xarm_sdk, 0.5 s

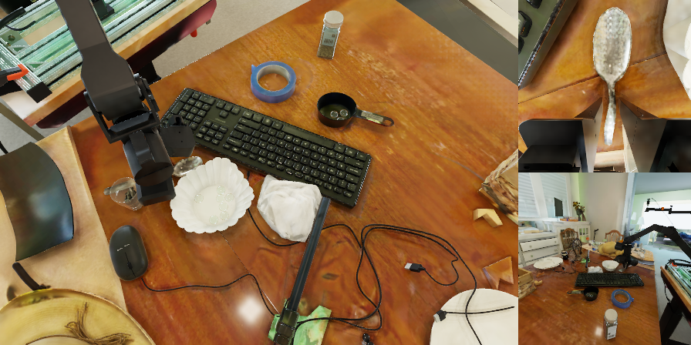R 417 -180 21, -4 -6 -100, 86 -51 -1, 21. Camera 777 -260 621, -31 33 -89, 74 67 -1
arm.set_servo_cartesian([417.2, -180.2, 20.9, -179.7, 4.0, 59.2])
arm.set_gripper_position(212)

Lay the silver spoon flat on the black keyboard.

arm.set_servo_cartesian([417.0, -180.2, 19.3, -179.7, 4.0, 59.2])
arm.set_gripper_position(8)
